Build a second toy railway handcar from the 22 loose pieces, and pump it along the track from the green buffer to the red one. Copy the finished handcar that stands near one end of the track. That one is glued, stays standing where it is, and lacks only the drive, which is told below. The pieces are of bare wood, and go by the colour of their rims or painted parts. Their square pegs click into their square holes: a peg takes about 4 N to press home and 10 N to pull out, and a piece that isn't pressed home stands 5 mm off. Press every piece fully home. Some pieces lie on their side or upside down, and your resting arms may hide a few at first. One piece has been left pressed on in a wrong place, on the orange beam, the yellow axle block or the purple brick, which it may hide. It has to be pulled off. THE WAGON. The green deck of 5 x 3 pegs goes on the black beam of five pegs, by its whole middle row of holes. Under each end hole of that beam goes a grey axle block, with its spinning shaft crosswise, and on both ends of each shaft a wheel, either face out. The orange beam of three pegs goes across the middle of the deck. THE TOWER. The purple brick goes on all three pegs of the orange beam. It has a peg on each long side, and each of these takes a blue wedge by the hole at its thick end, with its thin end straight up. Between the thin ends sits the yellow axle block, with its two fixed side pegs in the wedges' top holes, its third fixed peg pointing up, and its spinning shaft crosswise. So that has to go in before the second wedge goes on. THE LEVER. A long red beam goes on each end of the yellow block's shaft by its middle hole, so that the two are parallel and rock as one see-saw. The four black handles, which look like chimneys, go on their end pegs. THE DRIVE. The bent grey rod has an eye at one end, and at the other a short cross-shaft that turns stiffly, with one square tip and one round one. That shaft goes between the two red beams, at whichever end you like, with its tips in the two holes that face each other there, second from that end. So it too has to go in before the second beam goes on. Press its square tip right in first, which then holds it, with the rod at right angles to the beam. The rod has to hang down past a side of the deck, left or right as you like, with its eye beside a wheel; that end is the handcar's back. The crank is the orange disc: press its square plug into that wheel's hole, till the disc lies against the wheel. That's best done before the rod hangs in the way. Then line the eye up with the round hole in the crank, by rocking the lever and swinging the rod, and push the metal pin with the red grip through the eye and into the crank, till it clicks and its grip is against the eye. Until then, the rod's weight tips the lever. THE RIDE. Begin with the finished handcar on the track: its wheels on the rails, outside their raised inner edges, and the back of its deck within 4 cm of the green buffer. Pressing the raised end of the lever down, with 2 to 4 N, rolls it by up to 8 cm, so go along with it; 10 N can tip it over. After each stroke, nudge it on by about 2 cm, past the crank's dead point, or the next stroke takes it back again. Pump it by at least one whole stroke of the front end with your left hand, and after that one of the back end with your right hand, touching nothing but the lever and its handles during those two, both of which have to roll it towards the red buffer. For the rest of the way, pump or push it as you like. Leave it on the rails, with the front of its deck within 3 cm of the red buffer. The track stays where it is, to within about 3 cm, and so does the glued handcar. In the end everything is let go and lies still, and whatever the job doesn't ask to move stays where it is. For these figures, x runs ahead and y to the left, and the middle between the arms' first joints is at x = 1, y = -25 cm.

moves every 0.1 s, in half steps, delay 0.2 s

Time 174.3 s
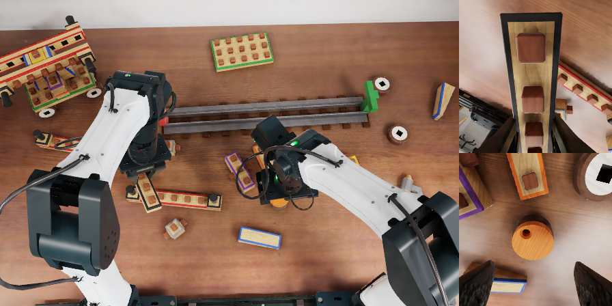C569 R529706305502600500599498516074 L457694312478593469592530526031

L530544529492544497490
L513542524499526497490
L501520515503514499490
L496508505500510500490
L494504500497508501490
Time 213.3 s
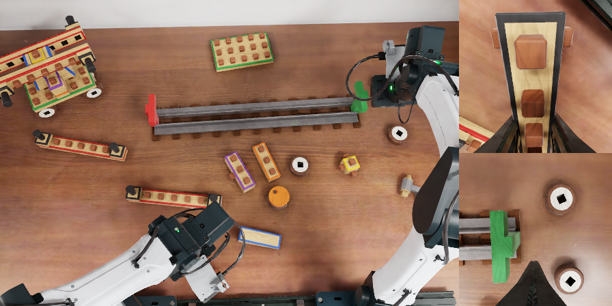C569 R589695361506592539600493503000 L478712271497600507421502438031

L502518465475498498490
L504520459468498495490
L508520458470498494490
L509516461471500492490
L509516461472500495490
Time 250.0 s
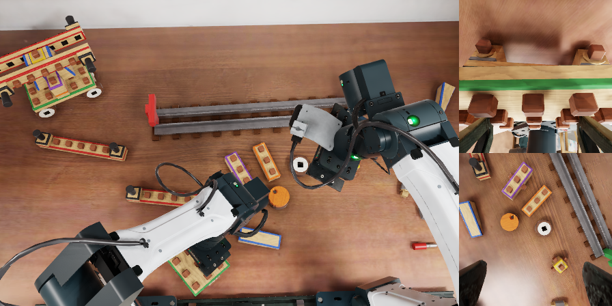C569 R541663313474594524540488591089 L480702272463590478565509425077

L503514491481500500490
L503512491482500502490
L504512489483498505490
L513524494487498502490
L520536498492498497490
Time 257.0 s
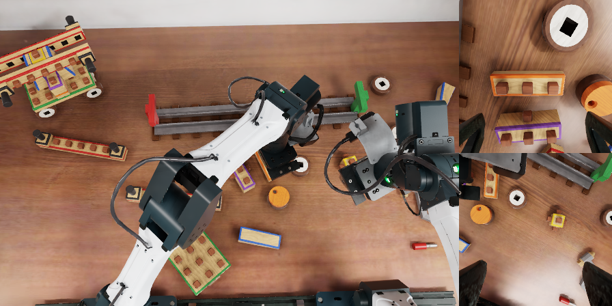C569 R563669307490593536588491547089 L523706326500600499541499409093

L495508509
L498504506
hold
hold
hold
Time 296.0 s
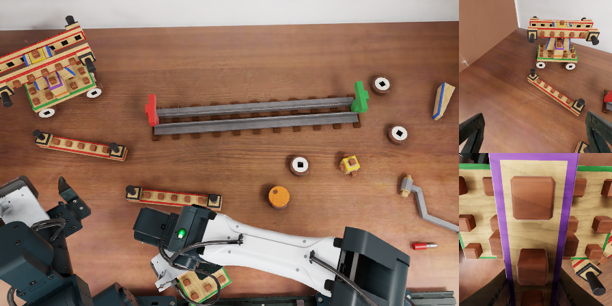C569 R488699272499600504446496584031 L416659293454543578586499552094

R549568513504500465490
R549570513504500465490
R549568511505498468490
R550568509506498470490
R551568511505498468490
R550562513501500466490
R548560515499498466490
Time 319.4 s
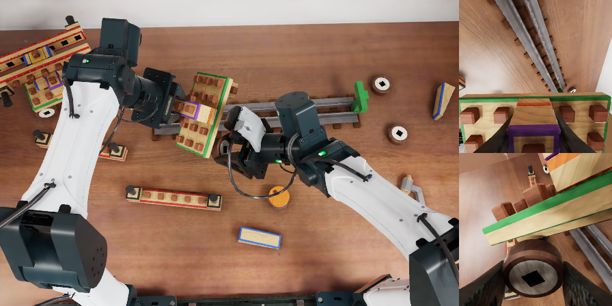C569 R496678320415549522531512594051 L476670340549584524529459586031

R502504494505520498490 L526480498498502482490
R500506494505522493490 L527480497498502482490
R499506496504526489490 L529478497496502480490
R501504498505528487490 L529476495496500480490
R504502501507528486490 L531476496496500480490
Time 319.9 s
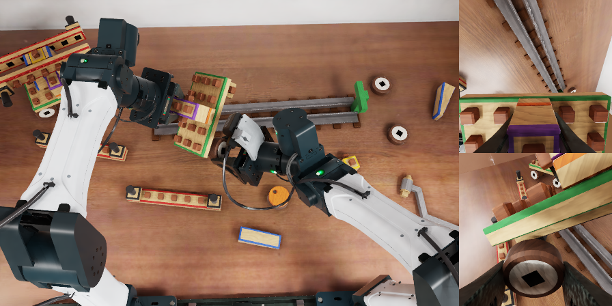C569 R495678319419548535542506590051 L476670340549584523530459586031

R504502501507528486490 L533474497496500480490
R502508501505526487490 L552460484493504466490
R502512501502522488490 L570450476488506456490
R502514501500516489490 L578444472487506451490
R504516501496508492490 L586436466485508446490
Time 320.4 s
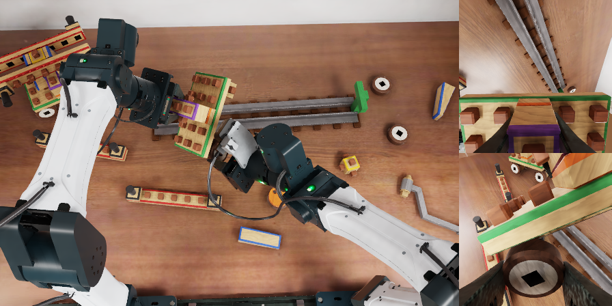C569 R494678319430552549556497583051 L476670340550583523529459586031

R502518501495502496490 L592430462482508441490
R500520500494498498490 L592428460483508439490
R500520500494496498490 L596424461482508437490
R498522499492496497490 L598420456480510436490
R498524499492496497490 L598420456480510436490
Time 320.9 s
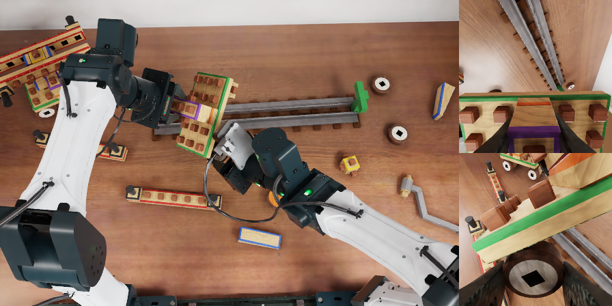C569 R494679319433553552559495581051 L477669340553582522528459587031

R497522497491496495490 L597422458479508438490
R495520496490498492490 L597422458481508438490
R495520496495498496490 L597422458481508438490
R495520496499500502490 L595422457481510438490
R499524497497496503490 L595422457481510440490
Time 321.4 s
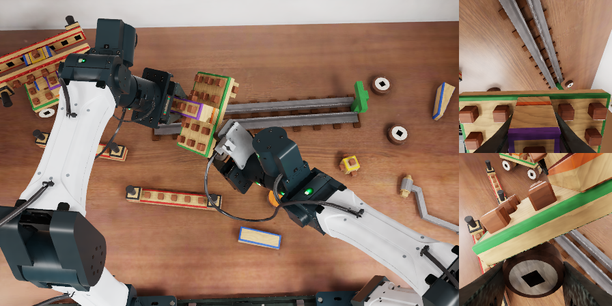C569 R494679319433554552559495581051 L477669340555581522527459587031

R499524496493492502490 L595422457481510440490
R499522497489490496490 L595422457481508440490
R496520499486490493490 L595422457481508440490
R494520498490494492490 L595424457481508440490
R492522497496498494490 L593424458482508443490
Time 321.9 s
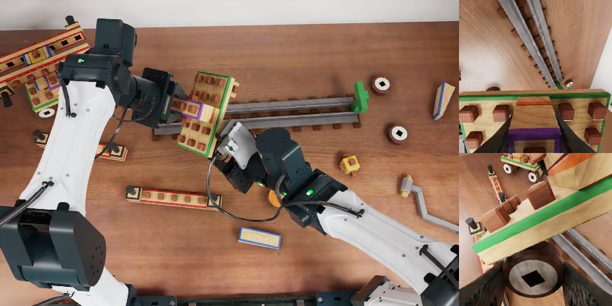C569 R495679319431552550558497582051 L478669340556580522527458587031

R492522497 L593424458482510443490
R494524498496498494490 L593424458482510443490
R493524495496498494490 L593424458482510443490
R493524495498498495490 L593424458482510443490
R493524495498498495490 L593424458482510443490
R493524495496498494490 L593424458482510443490
R495524496496498494490 L595424459482510443490
R495524496496498494490 L595424459482510443490
R494516498497498497490 L566446474490506463490
R494510498499498497490 L539470492498502482490
R494506498 L516484503503500497490
R496500499500498500490 L491498514506498513490
R496500499 L492498510504498512490
R496500499 L494498511505498510490
R494500498 L494496511505498510490
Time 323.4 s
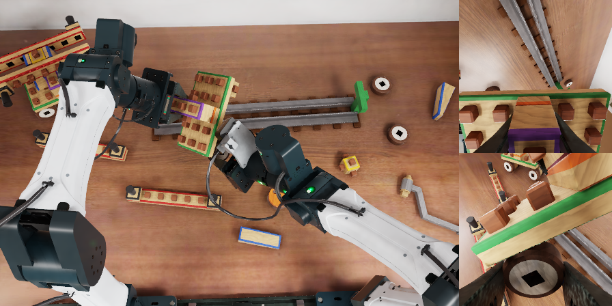C569 R495679319432553550558497581051 L478669340555580522526458587031

R496500499 L492496510505498510490
R496498499 L492496510505498510490
R496498499 L494496511506498508490
R496498499 L494496511506498508490
R496496499 L494494511504498506490
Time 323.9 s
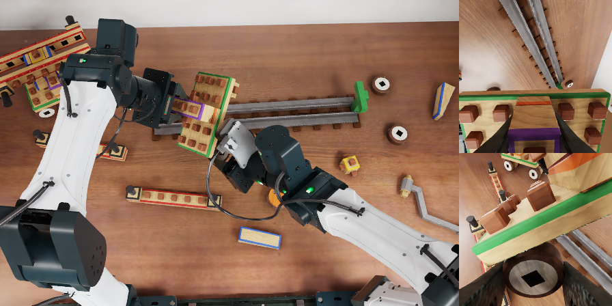C569 R495679319432553550558497582051 L478669340554581522527459587031

R496494499 L492494510505498504490
R498494499 L492494510
R498496499 L492496510
R498496499 L493496508
R498496499 L493498508
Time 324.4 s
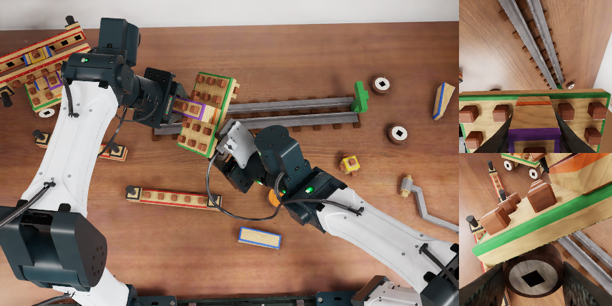C569 R495679320432553550558497582051 L478669340553582522528459587031

R498496499 L493498508
R498496499 L494498506
R498496499500498500538 L494498506
R498496499500498500538 L494498506
R498496499500500500529 L496498505
R511500512503508499500 L500502494
R512502513503508497500 L501502492
R512502513501508496500 L501502492
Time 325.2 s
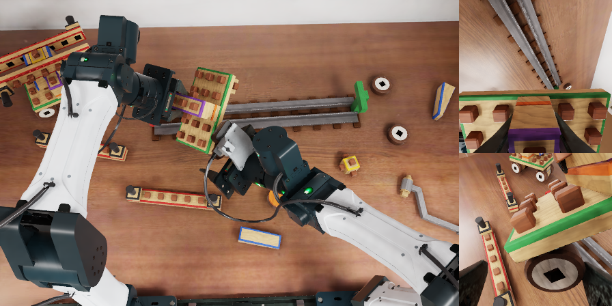C569 R493678318429552547554499584087 L478668342552582525528456585031

R512502513501508496500 L503502492
R532488499501508496500 L505502493
R552474484501506496500 L505500493
R568430481503508499500 L504500495
R579404487501510498500 L503500497
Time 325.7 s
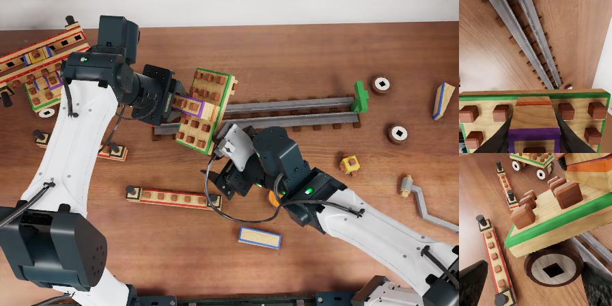C569 R494677316429554546554499584087 L477669341551583525528457586031

R566378523497518497500 L505500498
R549350559498522499500 L505500498
R558360590495532496500
R574390604486542493500
R601442611477552488500
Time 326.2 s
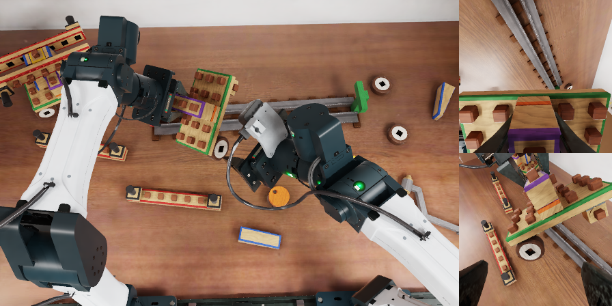C569 R508649319437557552563500577087 L478668341552582524528457586031

R621466614474560489500
R642492609474564489500
R652508599474566491500
R659528585470566489500
R662538576469564491500
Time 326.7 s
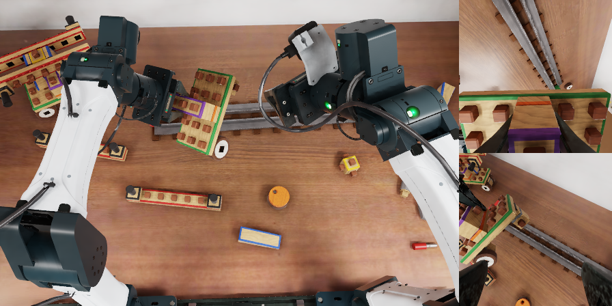C569 R531638339461570559586505551087 L478668341552582524528457586031

R667550562469564491500
R668560552467564493500
R667572537464562494500
R667582531464560494500
R663598519461556495500
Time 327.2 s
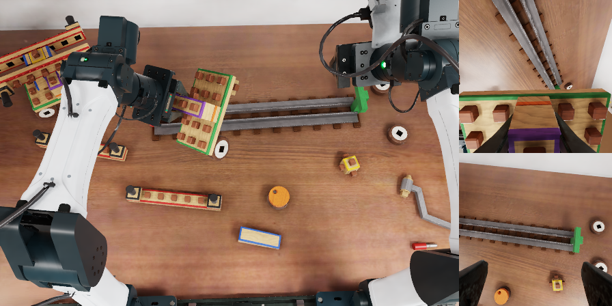C569 R562645350488584553599507511087 L478668341552582524528457586031

R655606510459554496500
R642624501456548499500
R630636497456544499500
R610652488455538501500
R596662480454534503500
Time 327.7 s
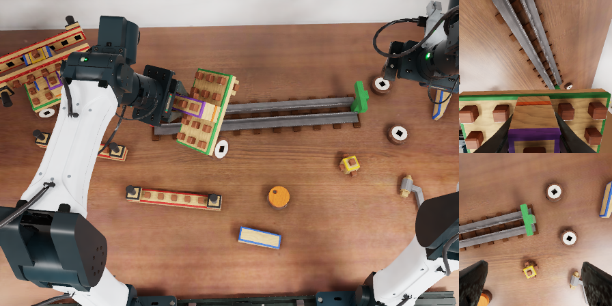C569 R591664352502595531597505478087 L478668341552582524528457586031

R573666473456528504500
R559676465456522506500
R538668463462516506500
R527652465469512504500
R518622468476508502500
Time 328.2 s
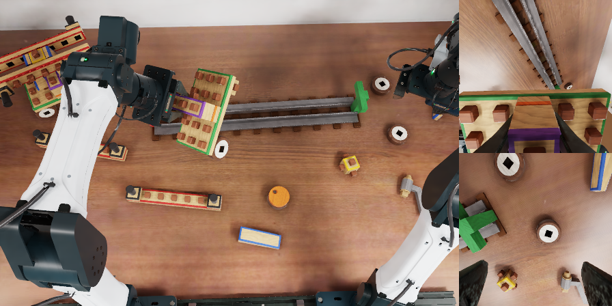C569 R604692351501600509593502463087 L478668341552582524528457586031

R515600469481508500500
R513574469483506500500
R512556466483506500500
R513546469485506499500
R512544470485506499500
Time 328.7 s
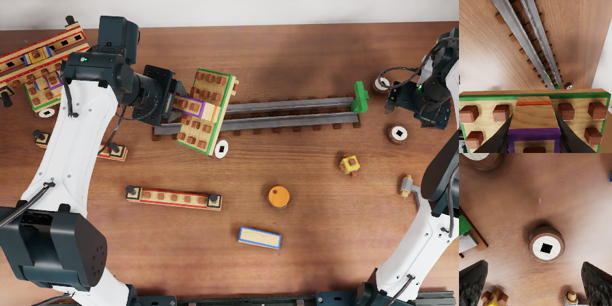C569 R604704351501600505593501462087 L478668341552582524528457586031

R513544469485506499500
R512540470485506499500
R513536475487506500500
R508524484492504499500
R503510492
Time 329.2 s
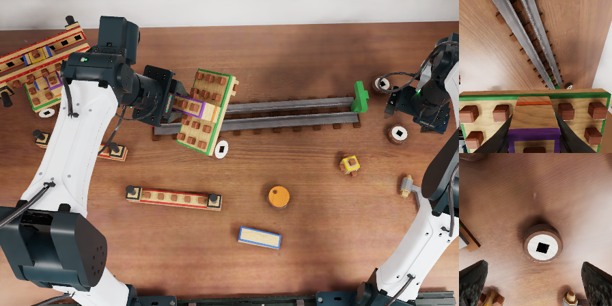C569 R605708348501600501592500460087 L478669341552582524528457586031

hold
hold
hold
R500514500500498500500
R502528501500496500500
R501528496
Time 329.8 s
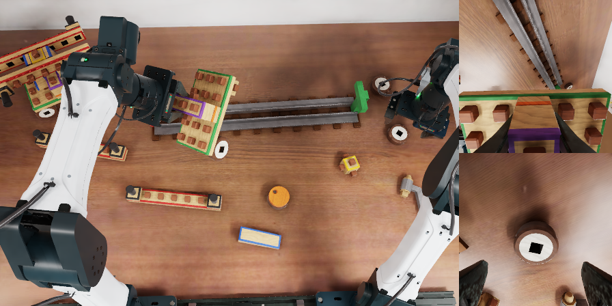C569 R606710348502600500591498459087 L478669341552582524528457586031

R500530494497494501500
R501526496
R501524496
R500520494
R499518496
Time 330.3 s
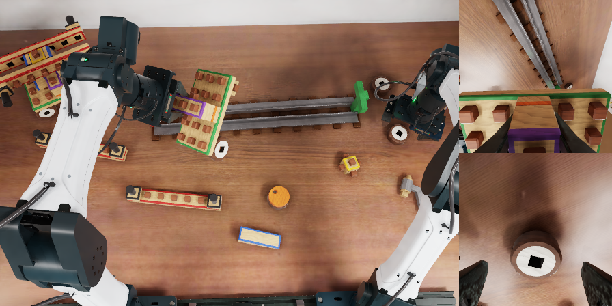C569 R606715348502600500592498460087 L478669341552582524528457586031

R501518496
R501518498
R501518496
R501518496
R501512496
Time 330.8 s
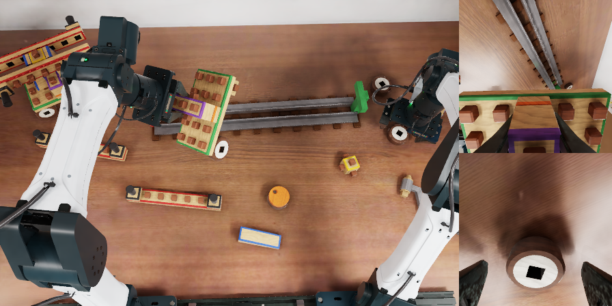C569 R606718348502600500592498460087 L478669341552582524528457586031

R499508496
R501504498
hold
hold
R501502498499496502460
R501502498499496502460
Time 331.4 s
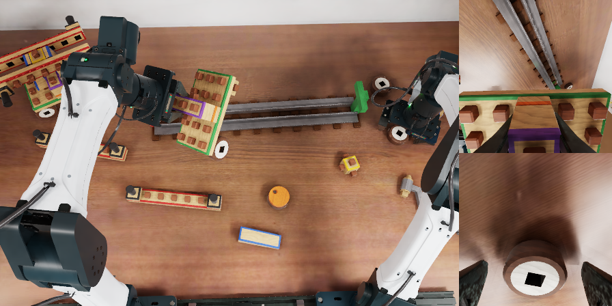C569 R606720347502600499592498460087 L478669341552582524528457586031

R501500498500498500460
R498500499500498500460
R498500499500500500460
R498500499500500500460
hold
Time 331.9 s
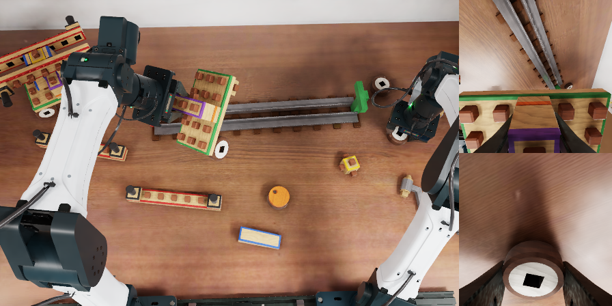C569 R606720347501600499592498462051 L478669341552582524528457586031

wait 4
R498470499 L506518513504516501490
R498440499 L513536524510532501490
R490390492504494499490 L523560538517552500490
R489340502518490496490 L530562548529566497490
R457310513542468489490 L534558548538576494490
R426300519560450485490 L538550543544580490490
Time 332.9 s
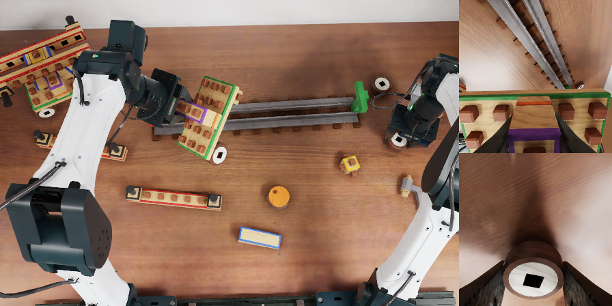C569 R604715340498599490593498463051 L480681344555583514543458580031

R377330506565428484490 L540522512542568489490
R349370496560416485490 L544498484538556488490
R337402488558410484490 L538476464527538488490
R335414481561406483490 L534464450516524491490
R333418469565406483490 L523448470518514491490
